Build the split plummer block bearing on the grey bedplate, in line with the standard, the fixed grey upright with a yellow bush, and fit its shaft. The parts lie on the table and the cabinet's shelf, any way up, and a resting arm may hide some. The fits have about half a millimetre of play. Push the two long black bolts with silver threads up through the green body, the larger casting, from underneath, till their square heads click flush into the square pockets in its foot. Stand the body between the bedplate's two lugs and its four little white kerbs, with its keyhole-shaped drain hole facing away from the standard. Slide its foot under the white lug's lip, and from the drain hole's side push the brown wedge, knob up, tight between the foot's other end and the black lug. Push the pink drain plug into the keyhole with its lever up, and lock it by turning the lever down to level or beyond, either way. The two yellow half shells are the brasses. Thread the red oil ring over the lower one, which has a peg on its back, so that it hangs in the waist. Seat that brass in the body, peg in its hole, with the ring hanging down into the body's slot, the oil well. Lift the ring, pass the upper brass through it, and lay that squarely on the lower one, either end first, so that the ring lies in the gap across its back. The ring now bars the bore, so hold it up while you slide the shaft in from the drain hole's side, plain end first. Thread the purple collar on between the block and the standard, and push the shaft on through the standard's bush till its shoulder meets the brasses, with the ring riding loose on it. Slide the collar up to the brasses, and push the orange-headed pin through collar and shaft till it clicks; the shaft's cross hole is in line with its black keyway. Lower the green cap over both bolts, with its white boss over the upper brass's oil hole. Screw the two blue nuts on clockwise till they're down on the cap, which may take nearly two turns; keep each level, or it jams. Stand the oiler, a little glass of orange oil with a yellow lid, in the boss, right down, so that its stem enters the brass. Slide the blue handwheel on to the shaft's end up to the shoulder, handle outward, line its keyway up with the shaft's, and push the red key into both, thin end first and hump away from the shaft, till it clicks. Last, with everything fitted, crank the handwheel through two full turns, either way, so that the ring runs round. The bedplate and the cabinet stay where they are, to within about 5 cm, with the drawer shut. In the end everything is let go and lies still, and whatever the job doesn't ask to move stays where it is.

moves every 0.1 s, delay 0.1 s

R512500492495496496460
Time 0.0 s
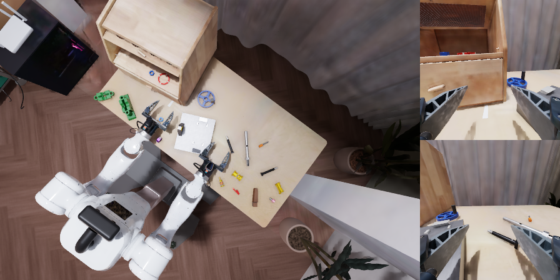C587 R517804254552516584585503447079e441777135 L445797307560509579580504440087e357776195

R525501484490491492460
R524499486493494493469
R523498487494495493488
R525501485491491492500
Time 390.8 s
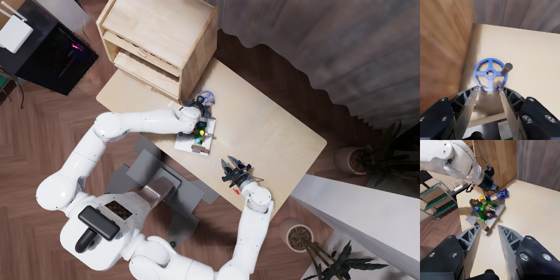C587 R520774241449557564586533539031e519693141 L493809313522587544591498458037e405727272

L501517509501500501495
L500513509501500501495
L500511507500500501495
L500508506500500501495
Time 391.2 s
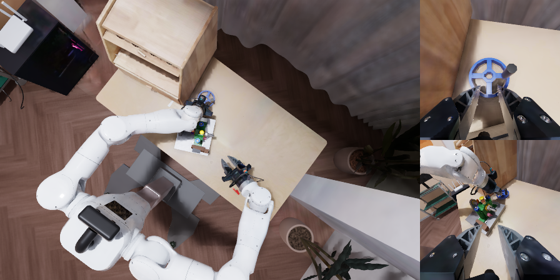C587 R520774241449557564586533539031e519693141 L494814315522587544591499458031e408729269

L500507505501500501495
L500506505
L499507504
L499507505
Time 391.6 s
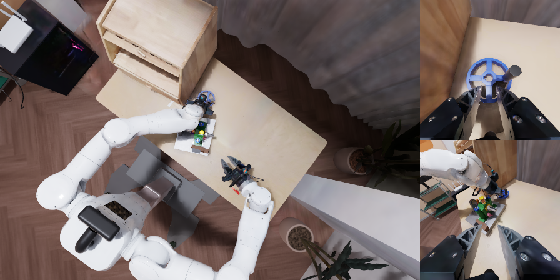C587 R520773241449557564586533539031e519693141 L494817317522587545591499458026e410731267

L500505503
L499502502
L499501502
L499501501
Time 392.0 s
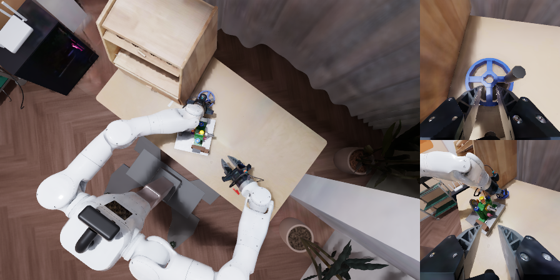C587 R520773241449557564586533539031e519693141 L495818318522587545591499458026e411731266

hold
hold
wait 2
L499500500500501500473
L499500500500501500473
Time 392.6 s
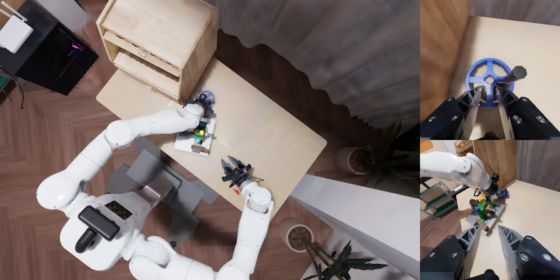C587 R520773241449557564586533539031e519693141 L494818317522587545590500457012e411731266

L499500502500500500488
L499500502500500500489
L500500501500500500488
hold
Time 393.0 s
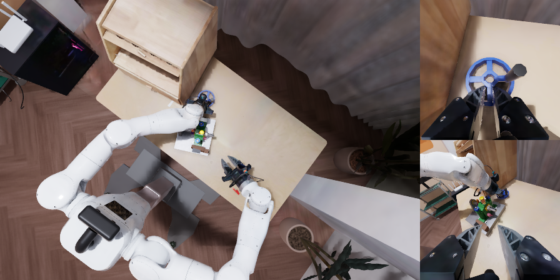C587 R520773241449557564586533539031e519693141 L494818318522587545590500457012e410730267

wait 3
L500488500
L500476500
L503466498502504497490
L505464492505509495490
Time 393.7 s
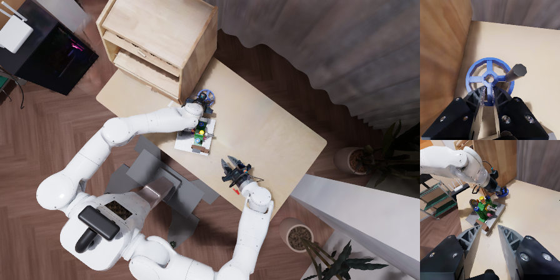C587 R520773241449557564586533539031e519693141 L494810318523586545589499455012e407728270

L503475493504508497490
L504476491504509497490
L503470491506512495490
L503474493505509495490
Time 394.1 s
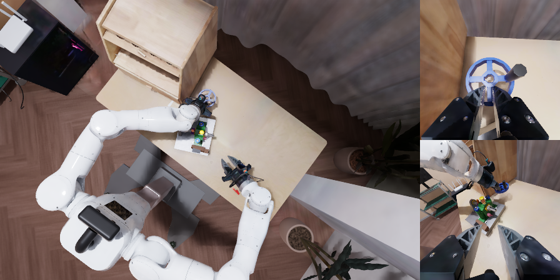C587 R520773241449557564586533539031e519693141 L496799315535581548582498442012e399722276

L503475491505510496490
L504469489507513495490
L502474493505509496490
L502475491505509496490
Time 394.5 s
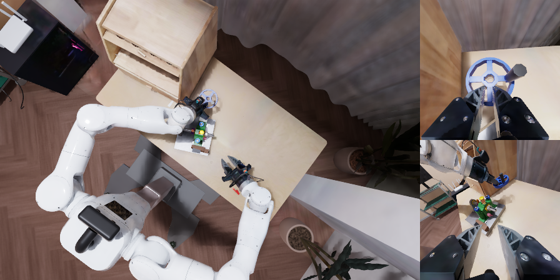C587 R520773241449557564586533539031e519693141 L497788311547575548573499431012e390716280

L503469490507513494490
L502475493505509495490
L502476491505509496490
L504469489508514495490
